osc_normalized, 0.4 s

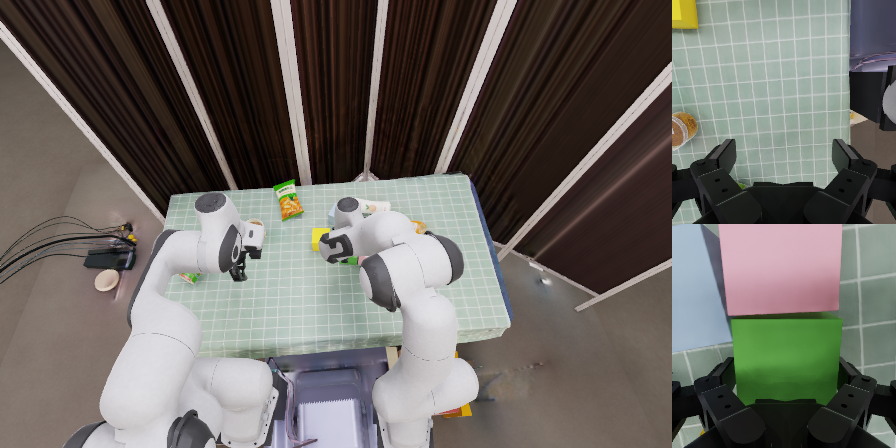R 518 -54 46, 0 0 -100, -100 7 0, 82. L 331 250 310, -1 -1 -100, -100 -1 1, 85. Camera -88 -48 1246, 52 3 -85, 3 -100 -1

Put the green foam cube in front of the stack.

[-0.005, 0.001, 0.078, 0.000, 0.000, 0.000, 0.45, 0.000, 0.000, 0.000, 0.000, 0.000, 0.000, -1.00]
